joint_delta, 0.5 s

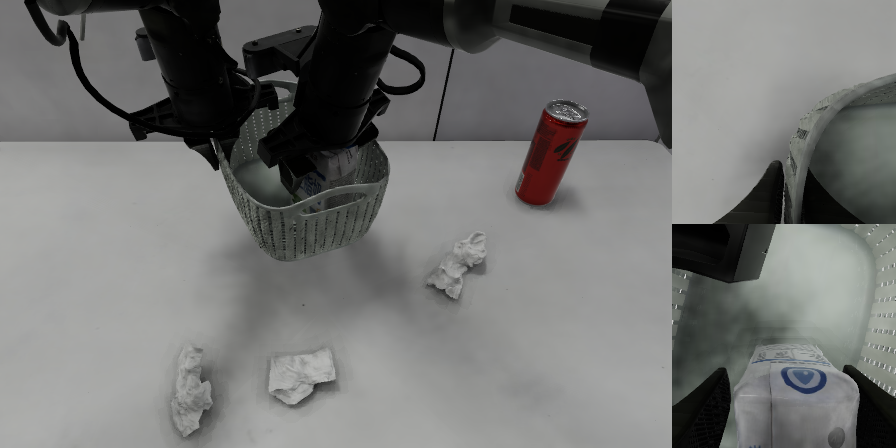R joints 39 129 -118 -1 63 -3, 419 30 152, 28 23 -93, 66 -75 1, 56. L joints -25 119 -103 9 63 -47, 449 138 145, 26 3 -96, 34 -94 6, 5. Camera 25 3 448, 72 0 -70, 1 -100 1

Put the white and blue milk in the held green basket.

R500331675504444496501 L504506503510497495495
